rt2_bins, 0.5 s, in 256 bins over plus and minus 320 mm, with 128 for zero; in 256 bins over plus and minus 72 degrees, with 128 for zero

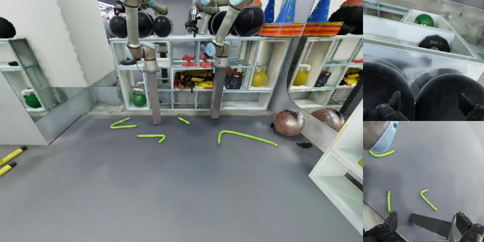R 64 -51 910, -47 26 -85, -44 76 47, 88. L 373 590 1046, 49 0 -87, 1 100 1, 88. Camera -1538 341 971, 83 -15 -54, -18 -98 -1

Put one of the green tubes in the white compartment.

0 111 151 97 117 142 135 0 128 128 128 128 128 128 0
